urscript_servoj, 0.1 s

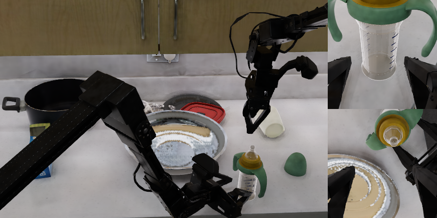R joints 11 22 5 0 62 117, 435 -210 217, 1 -1 -100, -96 28 -1, 65. L joints -47 66 -2 9 -53 -2, 401 -187 43, 56 -80 -23, -82 -57 -1, 61. Camera -293 24 670, 87 -3 -49, -3 -100 0
servoj([0.1896, 0.3771, 0.0834, -0.0082, 1.0877, 2.0358]) # right
rq_move(0) # right
servoj([-0.8284, 1.1579, -0.0350, 0.1579, -0.9280, -0.0319]) # left
rq_move(15) # left

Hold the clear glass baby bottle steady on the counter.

servoj([0.1888, 0.3788, 0.0991, -0.0039, 1.0886, 2.2397]) # right
servoj([-0.8328, 1.2091, -0.1229, 0.1586, -0.8730, -0.0405]) # left
rq_move(20) # left
